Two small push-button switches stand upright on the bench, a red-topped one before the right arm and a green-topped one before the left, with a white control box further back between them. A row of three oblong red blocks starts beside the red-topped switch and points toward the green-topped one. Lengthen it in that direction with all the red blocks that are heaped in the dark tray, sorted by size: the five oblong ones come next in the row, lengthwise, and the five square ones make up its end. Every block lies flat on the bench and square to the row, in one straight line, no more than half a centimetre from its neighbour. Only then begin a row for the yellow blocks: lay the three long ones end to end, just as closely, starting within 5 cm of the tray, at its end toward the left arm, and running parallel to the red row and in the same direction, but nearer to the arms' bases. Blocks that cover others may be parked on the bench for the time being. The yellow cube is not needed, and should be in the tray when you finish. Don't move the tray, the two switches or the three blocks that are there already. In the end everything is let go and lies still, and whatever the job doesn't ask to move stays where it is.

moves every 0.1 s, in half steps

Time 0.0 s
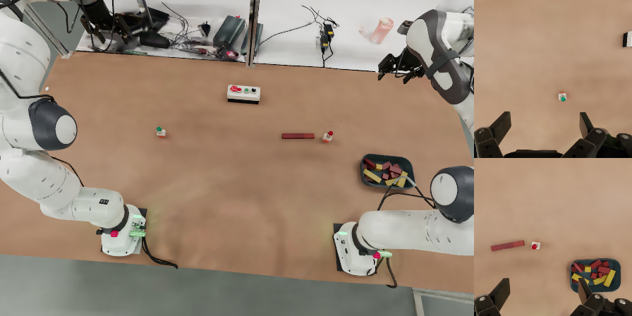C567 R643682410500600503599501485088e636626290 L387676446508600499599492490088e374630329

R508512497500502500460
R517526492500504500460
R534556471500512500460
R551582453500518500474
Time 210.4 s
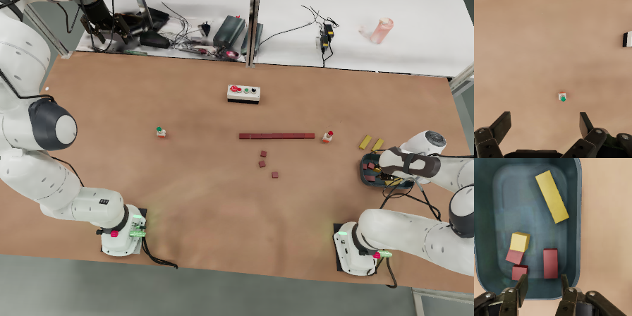C567 R668773354499600500490500401047e640626274 L387676446508600499599492490088e374630329

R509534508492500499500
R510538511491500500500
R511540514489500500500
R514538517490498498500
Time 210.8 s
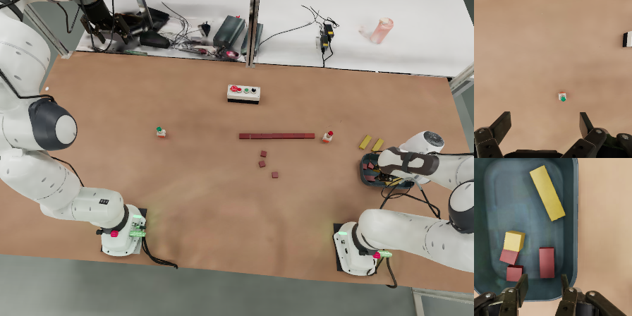C567 R667776353498600498489497401047e641626276 L387676446508600499599492490088e374630329

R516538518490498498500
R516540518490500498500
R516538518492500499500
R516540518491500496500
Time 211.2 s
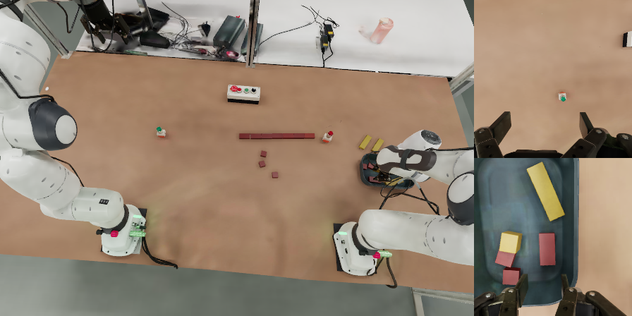C567 R667778353498600494489494401047e642626281 L387676446508600499599492490088e374630329

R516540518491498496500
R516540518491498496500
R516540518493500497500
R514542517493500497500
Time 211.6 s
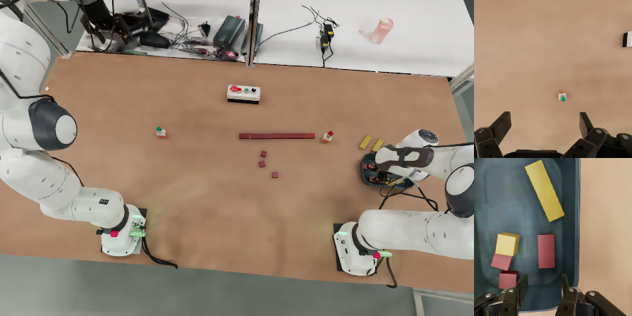C567 R667780352497600492489491401047e642626286 L387676446508600499599492490088e374630329

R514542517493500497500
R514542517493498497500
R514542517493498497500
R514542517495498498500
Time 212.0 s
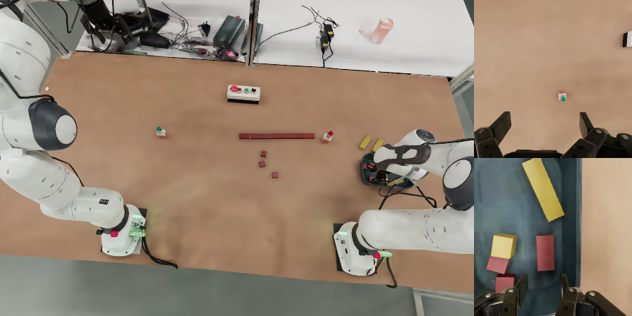C567 R667783352497599490489489401047e643626290 L387676446508600499599492490088e374630329

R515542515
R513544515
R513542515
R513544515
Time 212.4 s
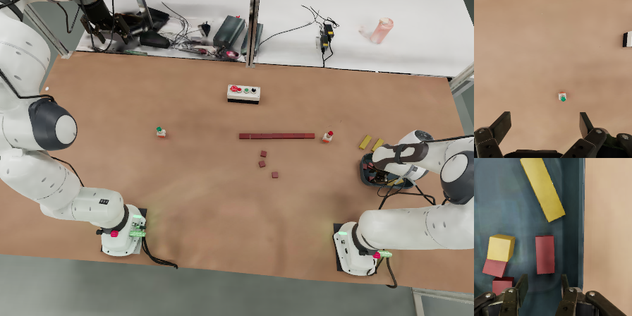C567 R667785352497599489489489401047e643627293 L387676446508600499599492490088e374630329

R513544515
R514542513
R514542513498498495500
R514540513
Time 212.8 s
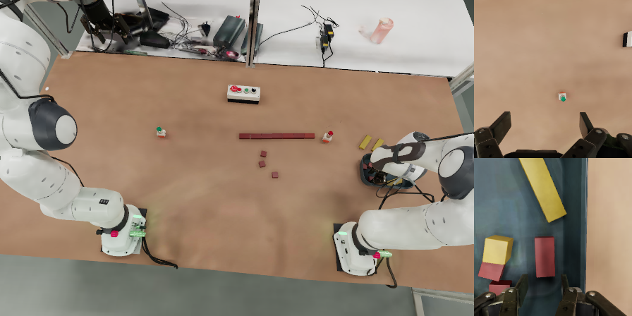C567 R668788352497599489489489401047e643627297 L387676446508600499599492490088e374630329

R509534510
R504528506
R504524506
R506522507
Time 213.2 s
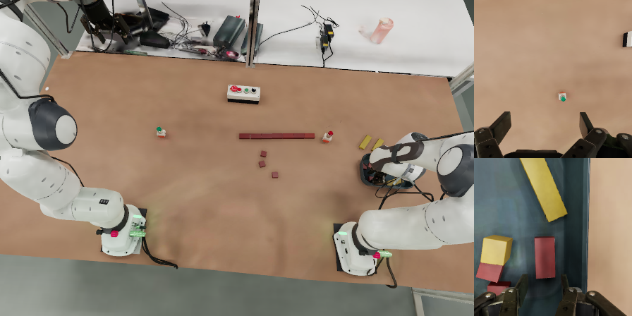C567 R667789352497599489489489401047e644628298 L387676446508600499599492490088e374630329

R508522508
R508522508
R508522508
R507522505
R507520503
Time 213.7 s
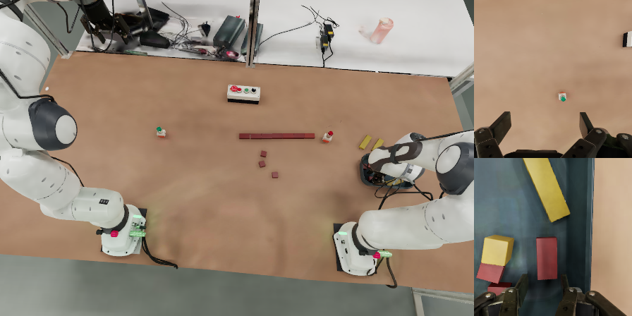C567 R667790352498599489490489401047e644628300 L387676446508600499599492490088e374630329

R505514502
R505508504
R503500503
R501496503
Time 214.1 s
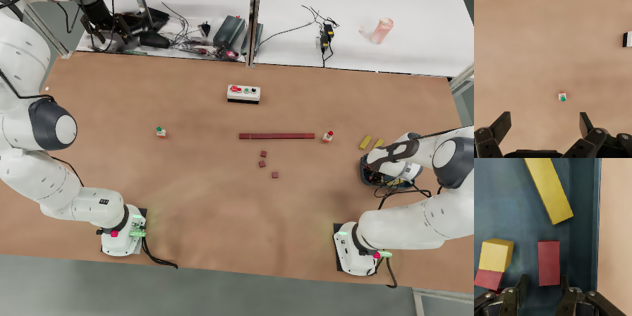C567 R668792353499599488490488401047e644629304 L387676446508600499599492490088e374630329

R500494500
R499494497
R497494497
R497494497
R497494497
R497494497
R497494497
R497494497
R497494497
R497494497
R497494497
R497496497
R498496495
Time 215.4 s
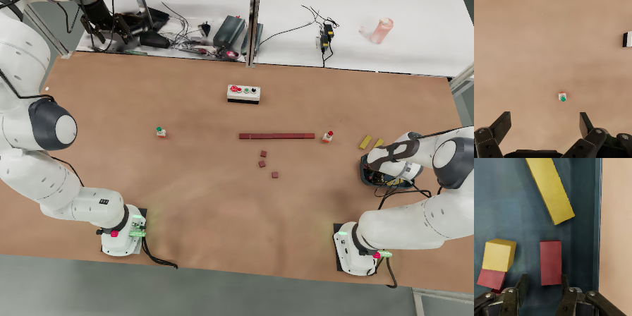C567 R668792353499599488489488401047e644629303 L387676446508600499599492490088e374630329

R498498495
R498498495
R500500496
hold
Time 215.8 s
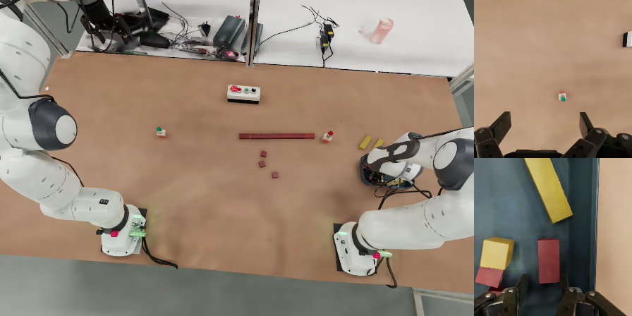C567 R668791353499599488489488401047e644629303 L387676446508600499599492490088e374630329

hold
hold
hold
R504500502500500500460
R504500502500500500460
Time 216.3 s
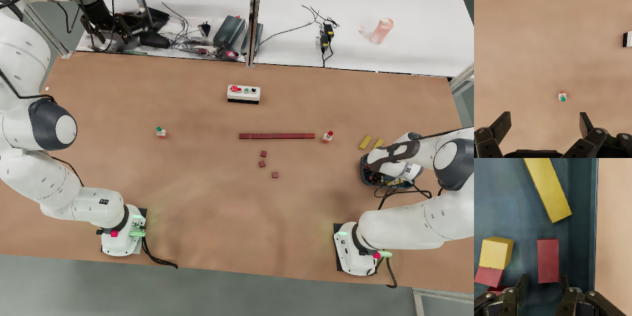C567 R668792353499599488489488401039e644629302 L387676446508600499599492490088e374630329

R504500502500500500460
R504500502500500500469
R504500502500500500473
R502500501500500500473
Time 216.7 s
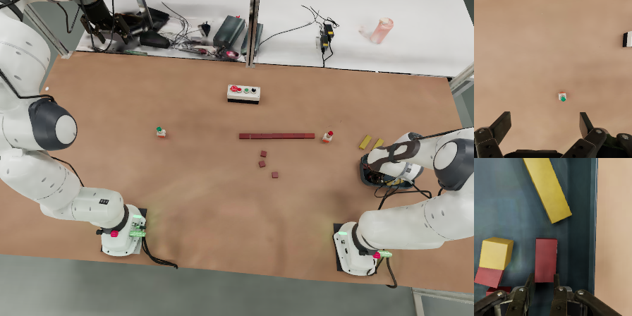C567 R668791353499599488489488401027e644629302 L387676446508600499599492490088e374630329

R502500501500500500473
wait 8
R503486499
R503470497
R514434497
R526402500
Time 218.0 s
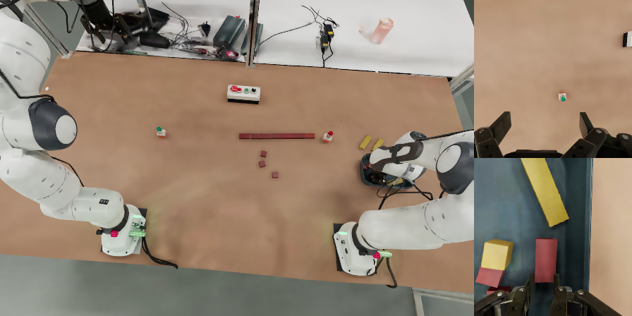C567 R669788352499599487490487401027e644628297 L387676446508600499599492490088e374630329

R524386506
R515384511
R469408526
R428436540
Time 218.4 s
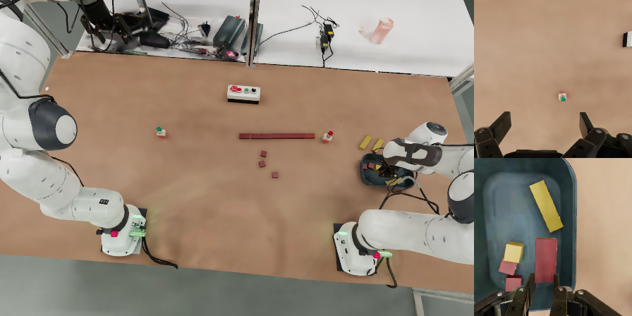C567 R672772354498599488489488401027e642626281 L387676446508600499599492490088e374630329

R375466552503498499490
R334488560
R306504563
R296512561500498504490
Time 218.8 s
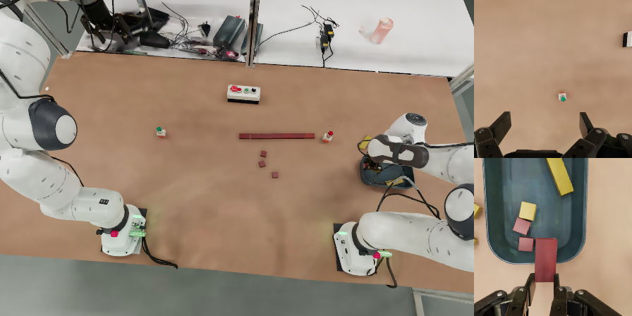C567 R651768361501599490491490401027e639626278 L387676446508600499599492490088e374630329

R301518561502498505490
R304522564
R306530570503500503490
R301536574
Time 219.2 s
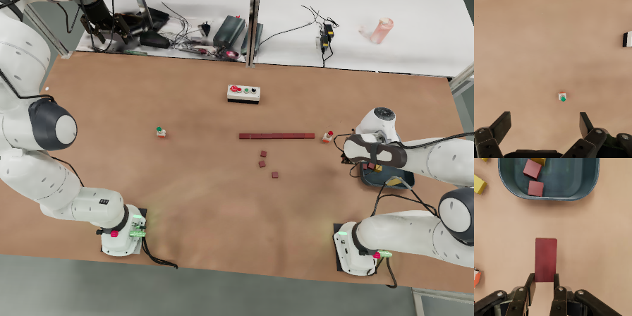C567 R624767368501600493494493400027e635626282 L387676446508600499599492490088e374630329

R297542575500500504490
R292544575499498506490
R291546574499498506490
R290548571499500506490
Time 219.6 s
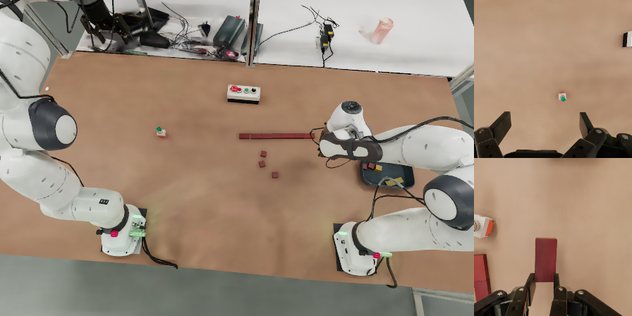C567 R598768378502600496496496400027e629627294 L387676446508600499599492490088e374630329

R288548571498500505490
R287550568498498505490
R289550569
R290552565497496501490
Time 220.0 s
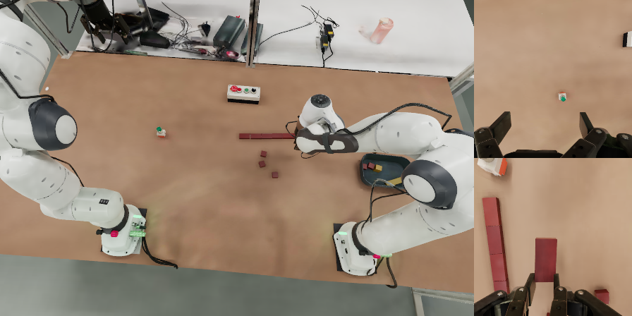C567 R571769387500600498497498400027e621632307 L387676446508600499599492490088e374630329

R292554561
R290554561497496501490
R287556557
R287556557497498501490
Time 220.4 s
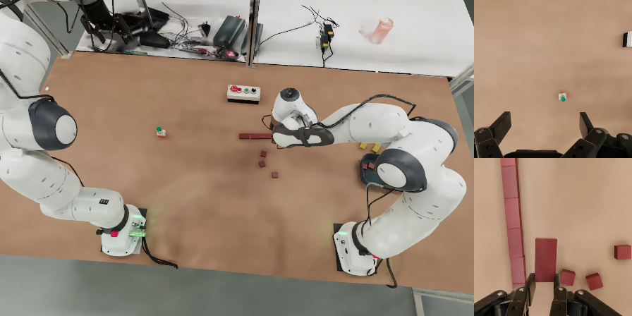C567 R544770396500600500499500400027e610640319 L387676446508600499599492490088e374630329

R286560555
R286562555496498498490
R290572554
R293580553496498498490
